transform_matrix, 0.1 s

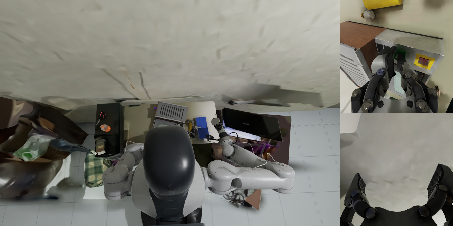R 361 -366 160, 95 16 -25, 12 57 81, 120. L 336 -104 13, 42 -12 -90, -87 24 -43, 0. Camera 70 -22 1280, 31 0 -95, -5 -100 -2
right matrix: -0.276 0.119 0.954 0.361 0.803 0.574 0.161 -0.366 -0.528 0.810 -0.254 0.160; gripper: 0.120
left matrix: -0.263 -0.870 0.417 0.336 -0.965 0.235 -0.117 -0.104 0.004 -0.433 -0.902 0.013; gripper: 0.000

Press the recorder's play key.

right matrix: -0.274 0.120 0.954 0.361 0.803 0.574 0.159 -0.366 -0.529 0.810 -0.254 0.160; gripper: 0.121
left matrix: -0.264 -0.871 0.415 0.335 -0.965 0.238 -0.114 -0.103 0.001 -0.430 -0.903 0.012
